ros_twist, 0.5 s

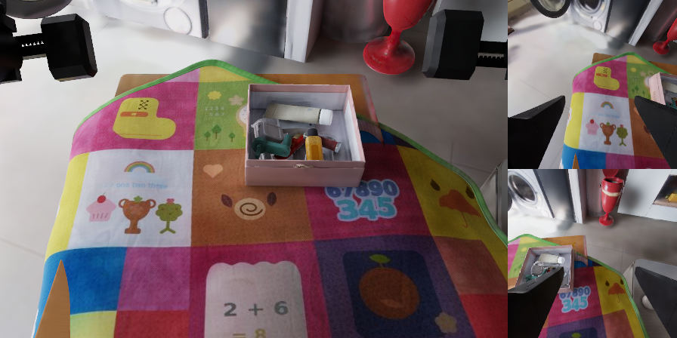R 351 -290 303, 78 -12 -61, -15 -99 0, 86. L 395 239 270, 71 2 -71, 9 -99 7, 85. Camera -18 -5 572, 63 -3 -78, -5 -100 0

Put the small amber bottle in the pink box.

right_twist: {linear: {x: 0.000, y: 0.000, z: 0.000}, angular: {x: 0.00, y: 0.00, z: 0.00}}
right_gripper: {position: 0.086}
left_twist: {linear: {x: -0.070, y: 0.069, z: 0.014}, angular: {x: 0.10, y: -0.10, z: 0.07}}
left_gripper: {position: 0.086}
